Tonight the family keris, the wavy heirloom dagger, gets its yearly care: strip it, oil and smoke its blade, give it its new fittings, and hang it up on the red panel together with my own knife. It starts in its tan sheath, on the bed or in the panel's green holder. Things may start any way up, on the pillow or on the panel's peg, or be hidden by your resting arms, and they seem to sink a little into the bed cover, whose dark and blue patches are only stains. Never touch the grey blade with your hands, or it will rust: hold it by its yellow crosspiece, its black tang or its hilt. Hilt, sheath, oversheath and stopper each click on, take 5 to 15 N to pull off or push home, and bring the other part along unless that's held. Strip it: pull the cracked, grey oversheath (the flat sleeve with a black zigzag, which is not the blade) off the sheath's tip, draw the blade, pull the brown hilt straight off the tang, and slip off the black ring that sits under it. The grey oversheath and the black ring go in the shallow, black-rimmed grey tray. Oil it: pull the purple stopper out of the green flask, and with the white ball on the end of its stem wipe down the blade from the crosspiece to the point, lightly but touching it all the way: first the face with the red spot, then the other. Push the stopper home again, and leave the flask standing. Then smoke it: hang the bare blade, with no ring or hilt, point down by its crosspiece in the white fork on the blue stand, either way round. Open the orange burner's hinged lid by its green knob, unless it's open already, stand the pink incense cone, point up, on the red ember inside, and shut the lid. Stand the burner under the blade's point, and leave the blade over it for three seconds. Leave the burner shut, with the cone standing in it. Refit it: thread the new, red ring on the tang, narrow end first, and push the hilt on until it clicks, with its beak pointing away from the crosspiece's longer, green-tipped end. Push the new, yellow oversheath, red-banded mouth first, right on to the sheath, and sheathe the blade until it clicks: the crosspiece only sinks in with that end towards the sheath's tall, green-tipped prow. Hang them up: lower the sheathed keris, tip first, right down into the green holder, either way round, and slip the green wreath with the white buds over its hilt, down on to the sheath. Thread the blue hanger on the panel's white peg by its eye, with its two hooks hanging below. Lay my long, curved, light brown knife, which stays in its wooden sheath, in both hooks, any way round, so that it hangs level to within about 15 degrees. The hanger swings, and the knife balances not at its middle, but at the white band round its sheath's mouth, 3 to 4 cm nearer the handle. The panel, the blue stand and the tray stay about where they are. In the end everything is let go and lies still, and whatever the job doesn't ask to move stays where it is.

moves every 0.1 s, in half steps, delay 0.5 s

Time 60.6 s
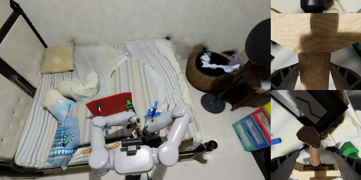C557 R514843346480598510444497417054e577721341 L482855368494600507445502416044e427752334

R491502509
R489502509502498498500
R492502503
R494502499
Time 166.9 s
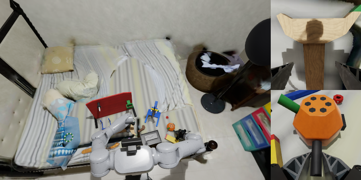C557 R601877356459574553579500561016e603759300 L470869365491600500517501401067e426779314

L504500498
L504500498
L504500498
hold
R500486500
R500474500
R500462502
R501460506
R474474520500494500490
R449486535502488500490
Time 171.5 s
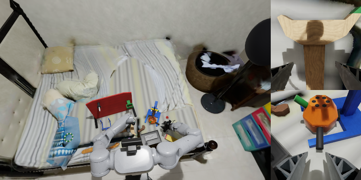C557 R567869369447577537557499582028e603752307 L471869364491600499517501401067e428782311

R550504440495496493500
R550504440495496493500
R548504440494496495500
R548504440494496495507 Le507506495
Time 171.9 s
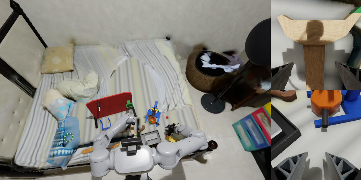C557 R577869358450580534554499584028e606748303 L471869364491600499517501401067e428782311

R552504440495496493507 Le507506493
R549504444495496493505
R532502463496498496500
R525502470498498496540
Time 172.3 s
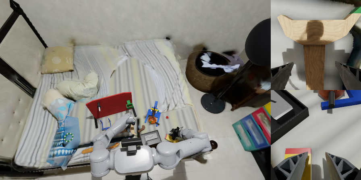C557 R586870347452582530552499585029e608745299 L471869364491600499517501401067e428782310

R523502470498498496539
R523502468496498498526
R520502476498498498507
R516502479
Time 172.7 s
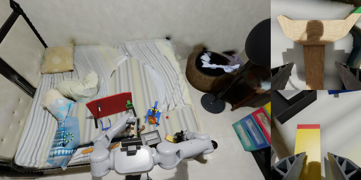C557 R594870339454585527551500586035e610744297 L471869364492600499517501401067e428783310

R512502483
R509500485
R509500487498498498500
R509500489
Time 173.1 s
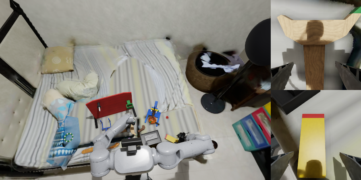C557 R598871334456586526550499587074e610743296 L471869364491600499517501401067e428783310

R507502491
R507502489
R505502488
R501500494
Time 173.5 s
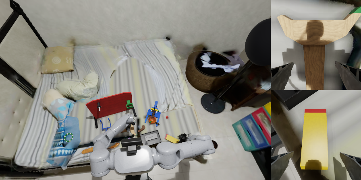C557 R600871332456586525549499587074e610743295 L471869364491600499517501401067e428783310

hold
hold
hold
L500498500
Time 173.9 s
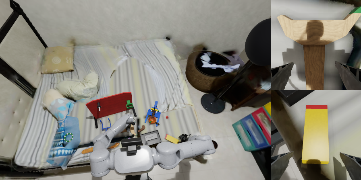C557 R602871330457587525549499587074e610743295 L471869364491600499517501401067e428783310

R498500498 L500498502498500498500
R488522505 L498524502
R477544510 L494550501
R469550511 L497556494
R471546507 L497548494
R481532506 L498534498
R486524503 L498524498
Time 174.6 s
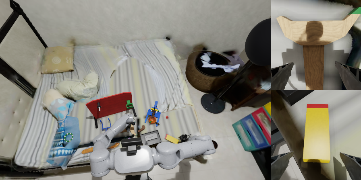C557 R602872331457587525549499587074e610744296 L471871365493600499516500401067e430783309

R494512501498500500460 L500510498500498500460
R496506500498500500460 L500504498500498500460
R500502502500500500460 L500500500500500500460
R500500502500500500460 L500500502500500500460
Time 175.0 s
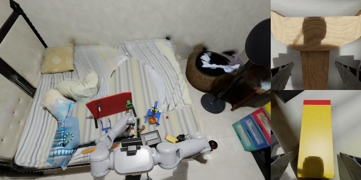C557 R597881333456587525549500587074e607751299 L471881364492600499516500401067e434785308

R500500502500500500460 L500500502500500500460
R500500502500500500460 L500500502500500500460
R500482502 L496476500
R498466500 L494452499
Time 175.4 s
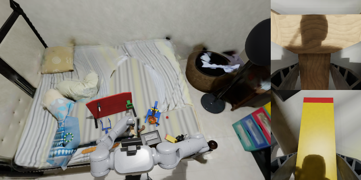C557 R596882333457587524549500587053e606753300 L471882364492600498517500401044e435785308

R482434500506506501490 L482436502499498494490e451494489
R464412501512510501490 L474430502497496486490e441492487
R448422499516514503490 L468432497494494479490
R444446501518516504490 L464436495492496479490
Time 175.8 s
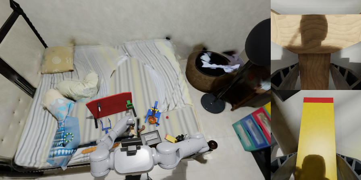C557 R596881332457587524549500587053e607750298 L471880363493600497517499401044e433785308

R432460494516516505490 L464438497492494479490
R453474490510510503490 L472456499495496488490
R453476486508510501490 L472456497495496488490
R447470491510514499490 L475442492492496481490e442466497
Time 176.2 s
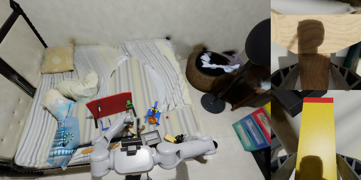C557 R590868332458585532554495584053e611739293 L469867362503600494518493402044e424784306

R429464485512516503490 L462432497494494479490e432458496
R453474490508512503490 L463454505497496490490
R451476487504510500490 L472458499495496488490
R446470493508516497490 L478448496494494481490
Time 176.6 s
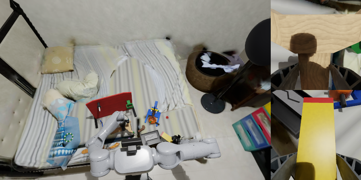C557 R580861332461581544561487578053e613734288 L465857360515598488519485403044e414780304

R427464487510516499490 L468442497492492479490e451462491
R447478487506510501490 L476462498495496486490e458460500
R445476489504510500490 L472472501499494492490
R443470491507516495490 L480468496495490488490
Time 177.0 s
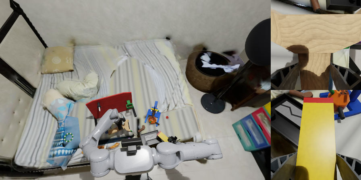C557 R570856331467578553569481570053e614732287 L461846359529594483519477404044e405775303

R423464487508518497490 L478464496495486486490
R441478487504510500490 L484476497497490492490e471472489
R440480498502508502490 L486480497499484494490e467470483
R442476515504512496490 L482478496501476494490
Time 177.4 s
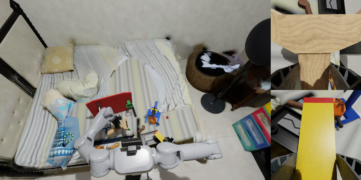C557 R560850330475575561575475561053e613734288 L457837358541589481520471406044e399770301

R428472519504510500490 L482478496501474494490
R451484512 L486478495499470492490
R478494504 L488476495499464488490
R496498502 L487480493499462488490e475492439
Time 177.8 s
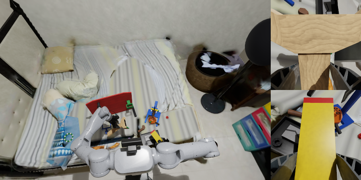C557 R550845329485573567580469552053e612739291 L456831357550585483525467409044e394767297

L491484491497462488490e479494440
L495488493497464490490
L502490498499462490490
L512494501499462488490
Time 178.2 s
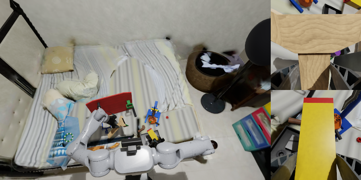C557 R541841331487572568582469548053e610745294 L454826357559581495542464417044e390766289

L524494504499464486490
L531496509497464488490e532540457
L539496514495462489490e525528470
L543500514488466497490
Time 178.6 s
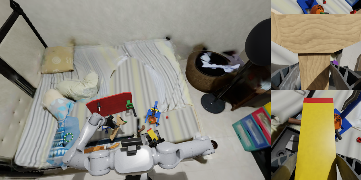C557 R541841331487572569582469548053e610745294 L453823357564576512560460431044e388768277

L545500516482468504490
L552500521481470508490
L558500525481468508490
L571502531479468506490
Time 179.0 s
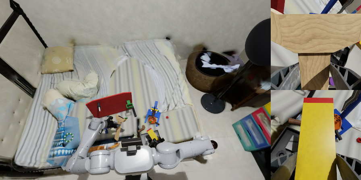C557 R541841331487572569582469548053e610745294 L459823360564571529574453451044e393775270

L579502535480466504490e558538570
L585500540482466504490e551520583
L575504535483474507490
L552500525490484503490
